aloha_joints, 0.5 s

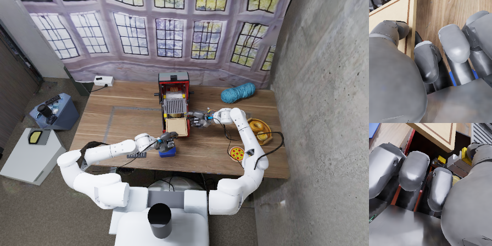R joints -10 -44 -40 -81 108 -66 -18, 582 -51 201, 5 100 0, 0 0 100, 25, tips -43 -148 235, -42 -183 236, -15 -137 142, 7 -135 145, 23 -142 130. L joints 10 67 71 -144 -137 -9 62, 444 -6 204, 50 -86 -9, -14 2 -99, 3, tips -32 157 225, -32 170 226, -12 139 145, 10 140 147, 28 145 133. Camera -161 -49 1350, 52 0 -86, 4 -100 2
[0.178, 1.175, 1.241, -2.509, -2.396, -0.150, 1.076, 0.03, -0.032, 0.157, 0.225, -0.032, 0.170, 0.226, -0.012, 0.139, 0.145, 0.010, 0.140, 0.147, 0.028, 0.145, 0.133, -0.181, -0.773, -0.693, -1.412, 1.881, -1.145, -0.320, 0.26, -0.043, -0.148, 0.235, -0.042, -0.183, 0.236, -0.015, -0.137, 0.142, 0.007, -0.135, 0.145, 0.023, -0.142, 0.130]

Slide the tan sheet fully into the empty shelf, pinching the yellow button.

[0.144, 1.178, 1.279, -2.503, -2.392, -0.154, 1.067, 0.00, -0.032, 0.157, 0.225, -0.032, 0.170, 0.226, -0.012, 0.139, 0.145, 0.010, 0.140, 0.147, 0.028, 0.145, 0.133, -0.181, -0.773, -0.693, -1.412, 1.881, -1.145, -0.321, 0.00, -0.043, -0.148, 0.235, -0.042, -0.183, 0.236, -0.015, -0.137, 0.142, 0.007, -0.135, 0.145, 0.023, -0.142, 0.130]
